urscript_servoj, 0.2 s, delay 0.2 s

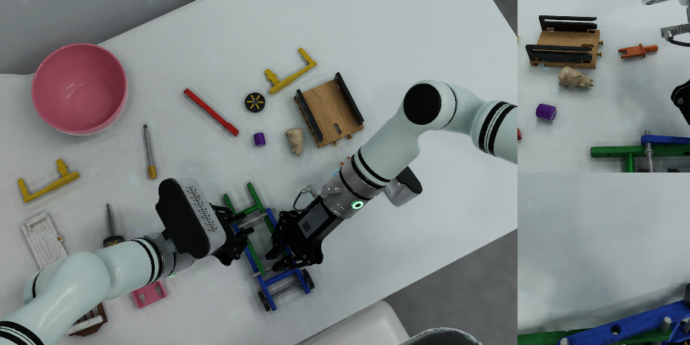R joints 32 103 -129 -51 106 62 92, 236 -31 44, -17 72 -67, -97 0 25, 14. L joints -48 -97 159 61 56 28 -98, 304 -6 46, 3 -64 -77, -100 -3 -2, 17. Camera 171 35 949, 21 -11 -97, -47 -88 0
servoj([0.5560, 1.7917, -2.2557, -0.8980, 1.8442, 1.0758, 1.6065]) # right
rq_move(198) # right
servoj([-0.8465, -1.6855, 2.7694, 1.0626, 0.9842, 0.4859, -1.7072]) # left
rq_move(184) # left

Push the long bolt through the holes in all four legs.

servoj([0.5480, 1.7521, -2.2480, -0.9331, 1.8512, 1.0935, 1.6198]) # right
rq_move(200) # right
servoj([-1.1417, -1.5496, 3.0818, 1.4080, 1.7525, 0.2612, -2.9672]) # left
rq_move(156) # left
